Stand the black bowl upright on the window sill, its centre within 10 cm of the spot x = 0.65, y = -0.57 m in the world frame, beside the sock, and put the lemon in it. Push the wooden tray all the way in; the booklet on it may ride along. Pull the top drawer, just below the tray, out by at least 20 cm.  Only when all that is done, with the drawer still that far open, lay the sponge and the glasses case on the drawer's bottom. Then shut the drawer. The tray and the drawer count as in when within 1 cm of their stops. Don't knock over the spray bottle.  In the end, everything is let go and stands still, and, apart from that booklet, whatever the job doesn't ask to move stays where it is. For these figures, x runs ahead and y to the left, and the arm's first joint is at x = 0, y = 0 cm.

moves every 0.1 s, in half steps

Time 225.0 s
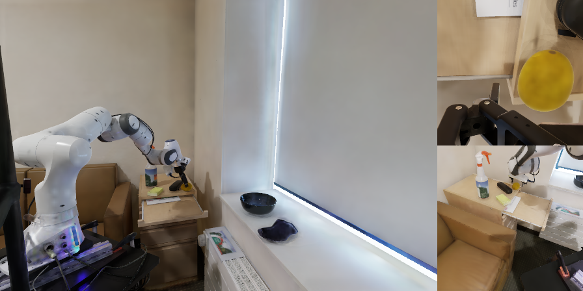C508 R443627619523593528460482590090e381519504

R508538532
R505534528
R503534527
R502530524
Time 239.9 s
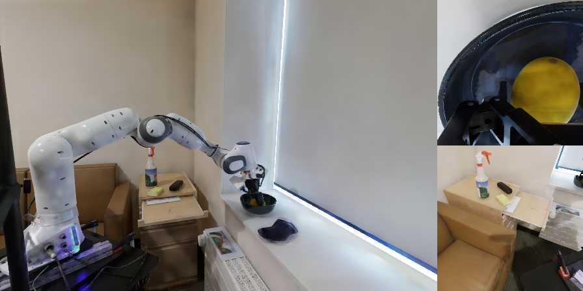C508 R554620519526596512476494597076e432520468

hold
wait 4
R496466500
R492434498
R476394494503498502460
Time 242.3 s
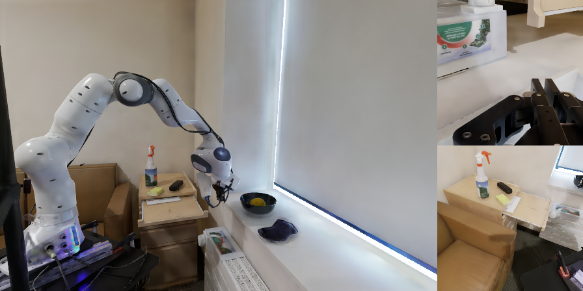C508 R500610519496577564476437574011e423481445

R437518515537492512500
R441524520538492510500
R446528523538492510500
R451538526540492511500
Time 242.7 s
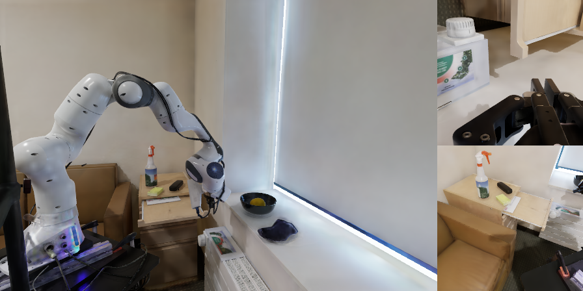C508 R487615520488565575479425562011e425483441

R457544528540492511500
R462548531542494512500
R465552533542496512500
R467552534543496510500
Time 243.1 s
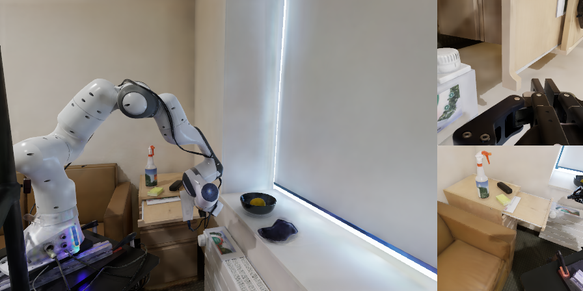C508 R475623522479552583484414549011e432490438

R472552535543496510500
R475552536543498510500
R480554539544498511500
R483556539545500509500
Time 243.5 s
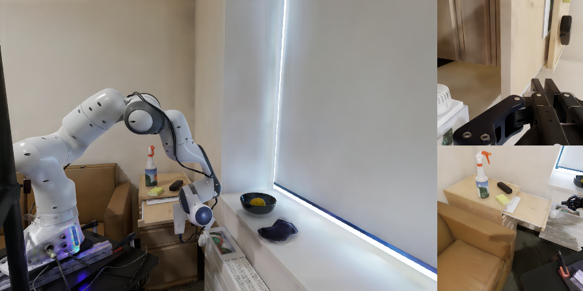C508 R463632525472536589489407534011e438502435

R483558539545500509500
R487556536543502510500
R491552532539502508500
R501542528534500505500
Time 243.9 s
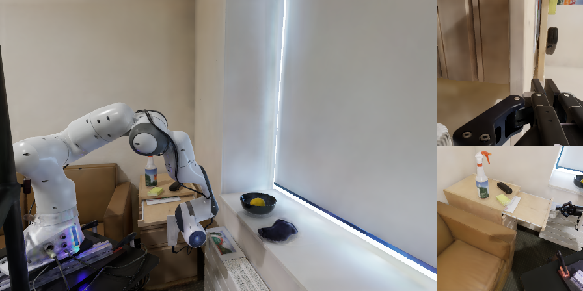C508 R454640528469521593496402520011e443516433

R508534523530500503500
R514526519527500501500
R517520514523500499500
R519516511521500500500
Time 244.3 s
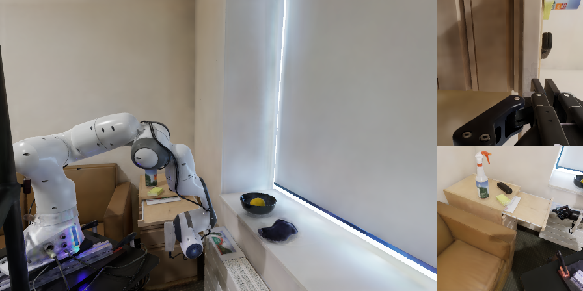C508 R450646531467510594500401511011e445527433

R520512509519500499500
R521510507517502498500
R521510507517502498500
R519510506517502498500
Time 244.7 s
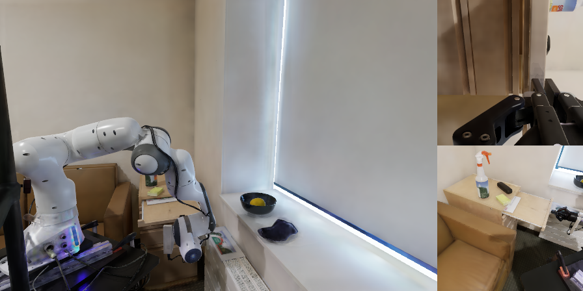C508 R448647532467506594502400507011e445532433

R520508504517500498500
R525506505515502497500
R529502502514502496500
R531500501512502495500
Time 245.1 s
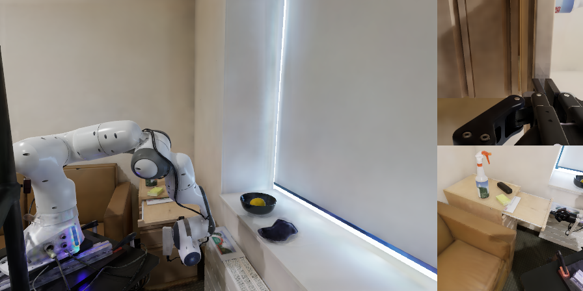C508 R447649532466504594503400505011e445535433

R531498501510502494500
R530496500510502494500
R527498501509502496500
R521500500506502497500
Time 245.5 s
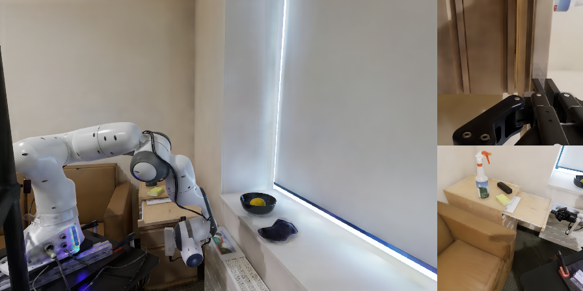C508 R449648532466501594501400502011e445536432

R511502501
R503502502
hold
hold
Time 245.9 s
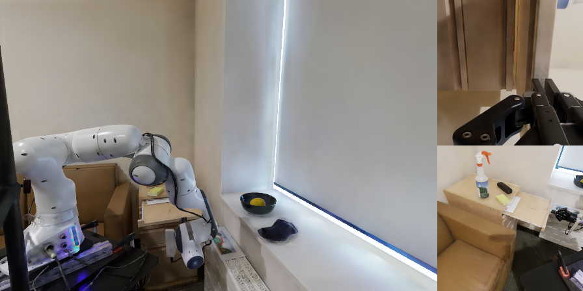C508 R451649532468499595500400500011e445539431

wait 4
R493500512
R487500527
R484500541
R480502553
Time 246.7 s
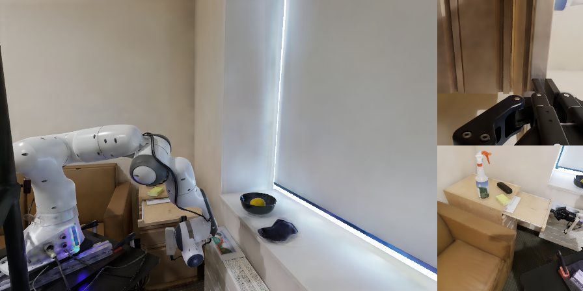C508 R450647535466498594500400498011e445539432

R474508570
R472510587
R472510587
R470510595
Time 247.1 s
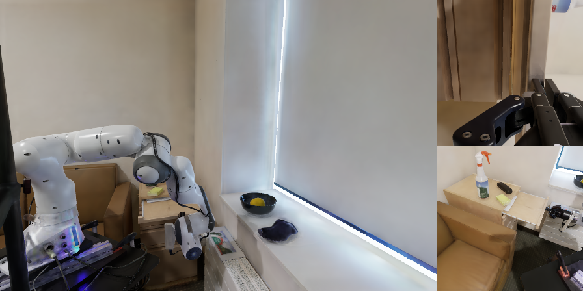C508 R446647545465499594500400499011e444539437

R471512598
R473514602
R480514581e486514558
R479514582497506501500e484514562
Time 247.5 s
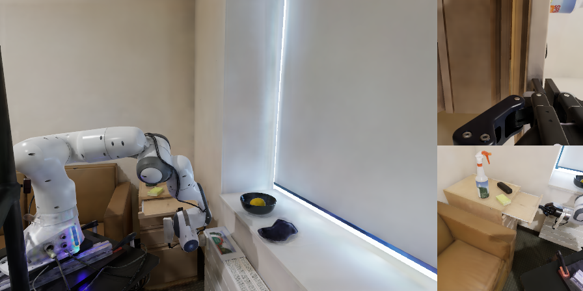C508 R441646558465499594500400499011e443541445

R480514585497506501500
R478516593496504500500
R481516579496504500500
R481516583496506500500
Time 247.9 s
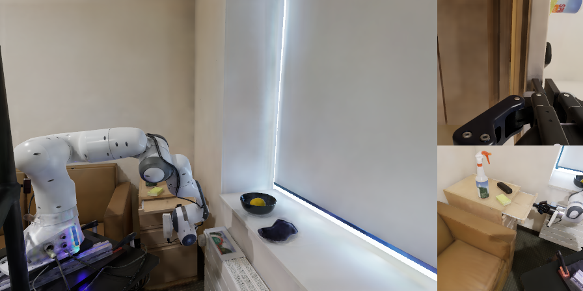C508 R437646569465499594500400499011e440542452

R481516588497506501500
R479516596496506503500e468522569
R483516580496506503500e469518563
R480516585495506502500
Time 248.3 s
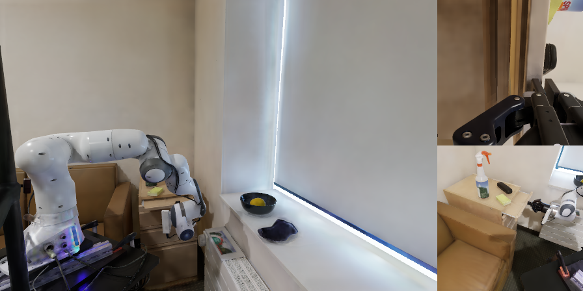C508 R433646579465498594500400498011e438544458

R479516587496504500500
R488518571495504502500
R488518567495504502500
R491518561495506504500e467518550
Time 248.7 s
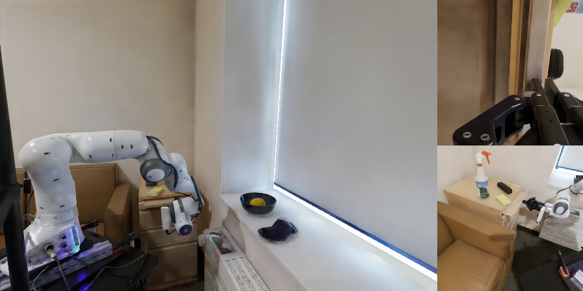C508 R430646588464499593498400498011e434546465

R491518561494506506500e465516551
R490518559493506505500
R493516549494504503500
R495518541494504503500
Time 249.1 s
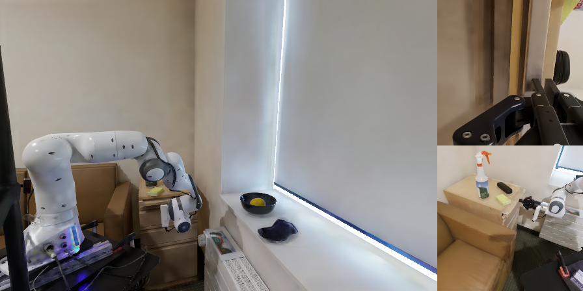C508 R427645597466498594498400498011e430548471

R499518534494504503500
R502520526493504505500
R503520523493504505500e475506532
R504520521493504505500e475504532
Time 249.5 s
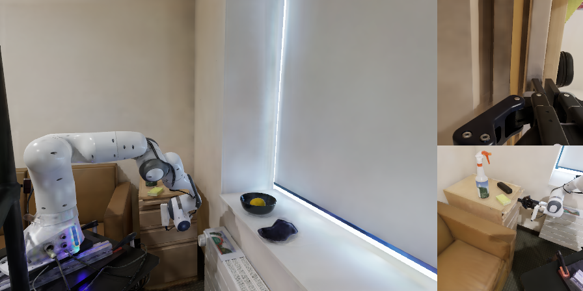C508 R427646599466499594498400498011e428548473

R503518520494504503500
R499512518495502504500
R500508516497502505500
R500508516497502505500
